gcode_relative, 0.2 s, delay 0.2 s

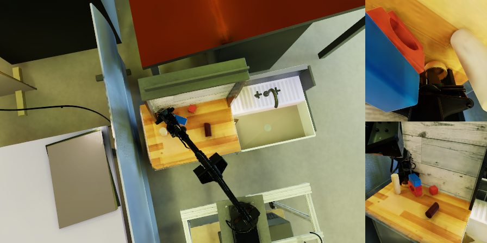R 450 247 22, 28 18 -94, -55 84 0, 6. Camera 230 201 1220, 15 -3 -99, -16 -99 0

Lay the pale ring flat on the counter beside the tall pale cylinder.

G91 G1 X-2.1 Y-2.3 Z12.9 A0.3 B0.6 C-0.1 S0.0
